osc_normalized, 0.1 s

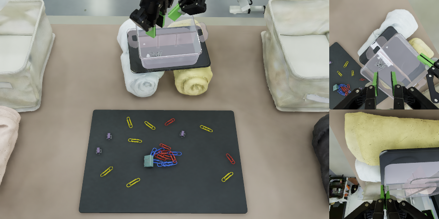R 678 -33 140, -11 63 -77, -99 -13 4, 3. L 576 18 191, 18 6 -98, 80 -59 11, 28. Camera 1 0 701, 57 -1 -82, 0 -100 1

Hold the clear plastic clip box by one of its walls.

[0.000, 0.000, 0.000, 0.000, 0.000, 0.000, 1.00, 0.069, 0.007, 0.038, -0.125, 0.025, 0.107, 0.34]
